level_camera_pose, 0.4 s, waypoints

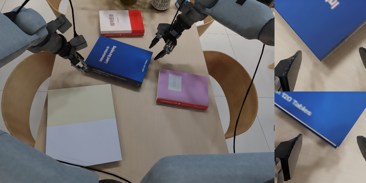R 139 662 611, -51 84 -15, -31 -1 95, 67. L -139 671 525, 38 89 26, 57 0 -82, 67. Camera 718, 9 85 52, 99 -10 0
R535666403449584485469499595067 L465668381538589526557500418067

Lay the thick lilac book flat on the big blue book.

R550659392449585490480499598066 L483660379540590517540500409050
